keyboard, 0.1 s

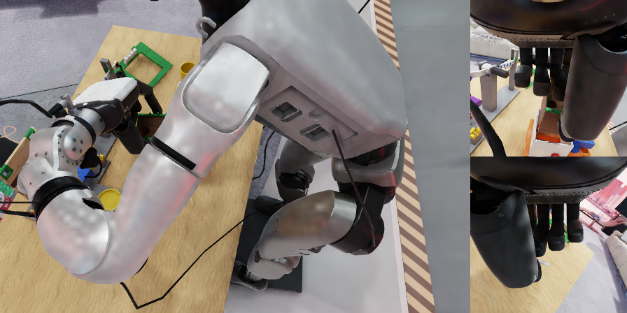R -21 640 685, -17 93 32, -86 2 -51, 13, tips 5 98 210, -9 156 198, -14 79 131, -32 79 122, -51 87 115. L -160 554 374, 63 78 -3, -12 6 -99, 57, tips -52 -75 189, -71 -187 184, -50 -79 119, -66 -78 108, -83 -83 96. Camera 879, 0 87 49, 100 0 0

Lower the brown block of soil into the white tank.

R> x13 L> x48
